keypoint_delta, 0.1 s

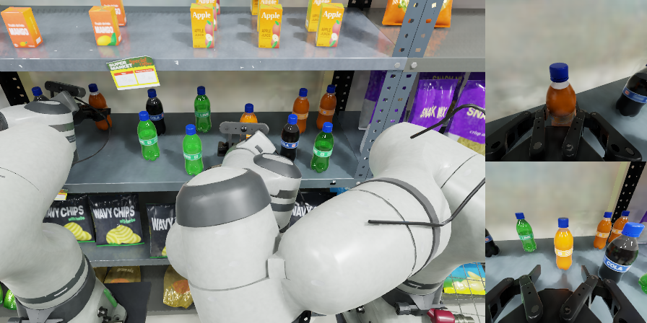R 21 615 815, 8 37 93, 100 0 -9, 88. L -468 620 1002, 36 37 85, 92 0 -39, 55. Camera 690, 1 64 77, 100 -2 0

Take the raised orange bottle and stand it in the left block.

R501502503500500500500501500 L500504500464500516536500486
